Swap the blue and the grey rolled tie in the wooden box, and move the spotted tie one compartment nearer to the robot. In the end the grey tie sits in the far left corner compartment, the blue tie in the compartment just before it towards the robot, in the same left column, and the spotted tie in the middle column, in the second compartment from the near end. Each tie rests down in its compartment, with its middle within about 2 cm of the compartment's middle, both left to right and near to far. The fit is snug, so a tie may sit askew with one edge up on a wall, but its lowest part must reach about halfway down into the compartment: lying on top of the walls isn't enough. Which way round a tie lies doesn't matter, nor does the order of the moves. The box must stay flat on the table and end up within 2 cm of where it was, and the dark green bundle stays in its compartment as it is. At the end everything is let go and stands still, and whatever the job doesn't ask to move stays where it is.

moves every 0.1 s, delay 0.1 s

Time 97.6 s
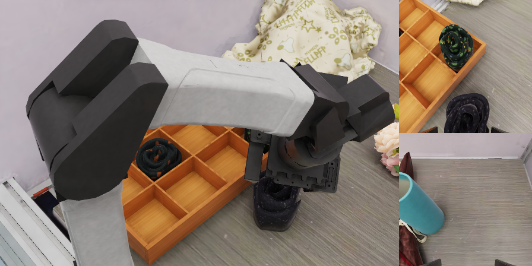C546 R635624272554570548567499426074 L531658378497580560599512489075

L501523505498504502500
L502522504497505502500
L502522503497504502500
L501522504497504502500
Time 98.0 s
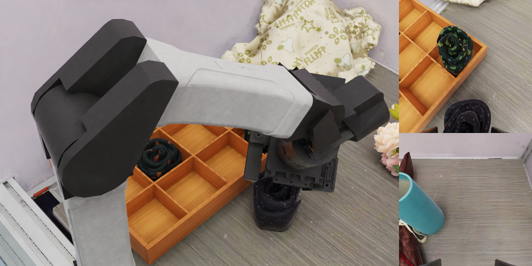C546 R635624272554570548567499426074 L531660380497579561599512489075

L501522503497504501500
L501519501497504501500
L501517499497504502500
L501515498497504502500
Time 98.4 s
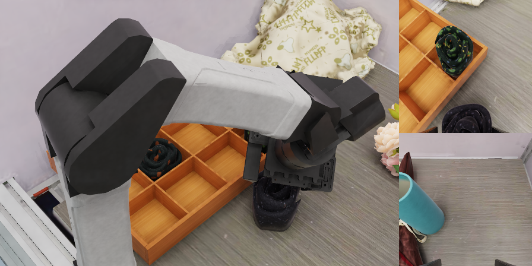C546 R635624272554570548567499426074 L531662381498579561599511489075

L500515498497504502500
L500515498497504502500
L500515498497504502500
L499515497497504502500
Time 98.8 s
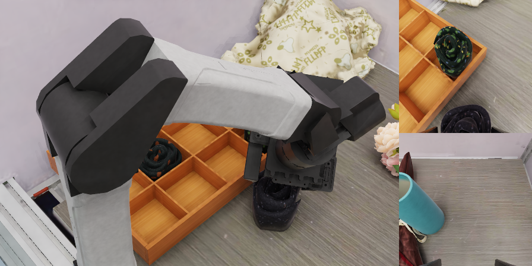C546 R635624272554570548567499426074 L532662381498579561599511489075

L499515497497503502500
L499515497496503502500
L499514497497503502500
L499514497497503502500
L499514497497503502500
L499514497497503502500
L499514497497503502500
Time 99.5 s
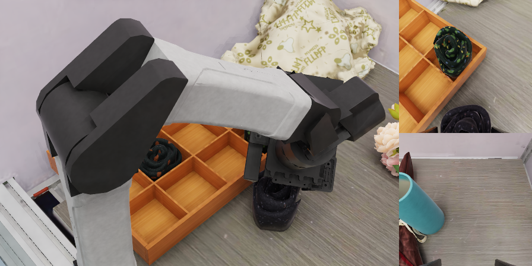C546 R635624272554570548567499426074 L532663381498579561599511489075

L499513497497503502500
L500509498498502501500
L501503500
hold
